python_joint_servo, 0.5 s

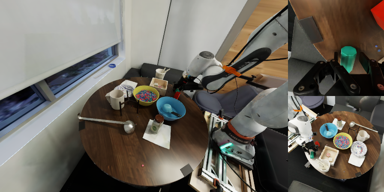R joints -16 -11 -4 -161 -42 166 64, 413 -136 20, 24 -24 -94, 71 70 0, 52. Camera 312 572 468, 38 -66 -65, -81 -57 12
arm.servo_j([-0.286, -0.195, -0.076, -2.813, -0.731, 2.904, 1.115])
arm.gripper.move(0.052)

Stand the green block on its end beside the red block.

arm.servo_j([-0.287, -0.202, -0.074, -2.819, -0.733, 2.905, 1.117])
arm.gripper.move(0.012)
